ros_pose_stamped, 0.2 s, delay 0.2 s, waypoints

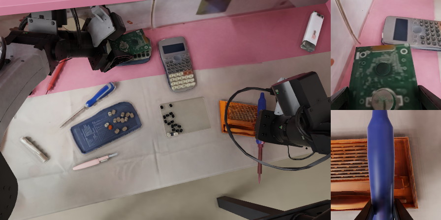R 251 -272 45, 23 -7 -97, -36 -93 -2, 20. L 524 25 51, 17 -84 -52, -98 -20 -1, 66. Camera 203 42 582, 24 -16 -96, -21 -97 10
right_pose: {position: {x: 0.2508, y: -0.2723, z: 0.0449}, orientation: {x: 0.976, y: -0.183, z: 0.119, w: 0.013}}
right_gripper: {position: 0.0197}
left_pose: {position: {x: 0.5244, y: 0.0254, z: 0.0511}, orientation: {x: 0.672, y: -0.553, z: 0.382, w: 0.309}}
left_gripper: {position: 0.0656}

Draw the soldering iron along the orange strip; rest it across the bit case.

right_pose: {position: {x: 0.2558, y: -0.2764, z: 0.0369}, orientation: {x: 0.979, y: -0.169, z: 0.116, w: 0.019}}
right_gripper: {position: 0.0003}
left_pose: {position: {x: 0.5258, y: 0.0312, z: 0.0330}, orientation: {x: 0.675, y: -0.551, z: 0.378, w: 0.312}}
left_gripper: {position: 0.0250}
